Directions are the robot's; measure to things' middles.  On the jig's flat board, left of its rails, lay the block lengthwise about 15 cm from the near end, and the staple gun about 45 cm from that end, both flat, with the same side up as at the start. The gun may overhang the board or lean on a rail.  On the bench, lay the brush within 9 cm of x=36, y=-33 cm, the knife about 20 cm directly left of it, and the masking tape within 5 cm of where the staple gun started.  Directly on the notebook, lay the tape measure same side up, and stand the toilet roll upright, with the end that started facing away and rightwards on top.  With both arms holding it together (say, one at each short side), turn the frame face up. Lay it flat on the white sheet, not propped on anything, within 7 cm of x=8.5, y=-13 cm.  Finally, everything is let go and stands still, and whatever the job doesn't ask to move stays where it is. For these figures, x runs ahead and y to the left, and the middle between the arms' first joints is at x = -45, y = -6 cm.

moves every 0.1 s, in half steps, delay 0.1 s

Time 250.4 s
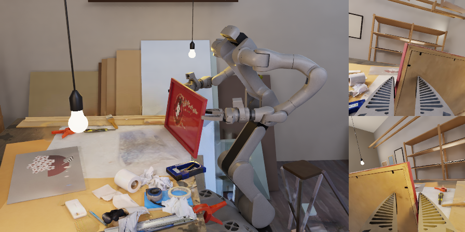C520 R496649782426503433434515573056e629608826 L537651670400504506505483598056e680594654

R488504504506488507516 L498504489491512501517
R482508504510476512514 L493506485482522502514
R479508499512470515507 L489506494480526503507
R483504494513470517500 L489506502480528503500
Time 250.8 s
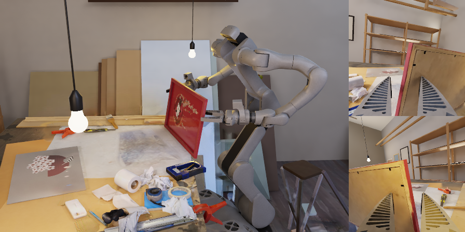C520 R495651783434503425426508566072e623613830 L537652667401504515515491598072e677593648

R484502492513472517500 L489504502480528503500
R486502493513472517500 L490504503480526503500
R486502491513472517500 L490506503479526505500
R486500491513472517500e418514542 L490506503479526505500
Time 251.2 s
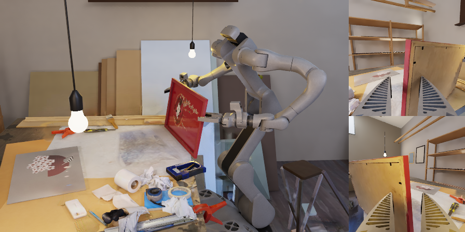C520 R493652782450505413413494550072e610620837 L535653668406505533533506594072e671593638

R495498492509482512495e448492536 L495502507489516502495
R506502489503492503495 L501500513497506501495
R514504492500498500489 L503502514500500500489
R508504495498500499490 L504502512500500500490
